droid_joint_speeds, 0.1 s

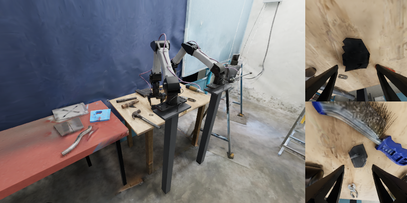R joints 2 156 104 -39 0 -5, 452 -223 47, -2 0 -100, 13 -99 0, 61. L joints -22 139 60 -13 0 5, 295 119 46, -3 1 -100, -46 -89 0, 84. Camera -487 746 646, 69 -52 -50, -60 -80 0

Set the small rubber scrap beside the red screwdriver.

[0.02, 0.10, 0.04, 0.08, 0.03, -0.40, 0.31, 0.01, 0.12, 0.02, 0.13, 0.00, 0.01, 0.00]
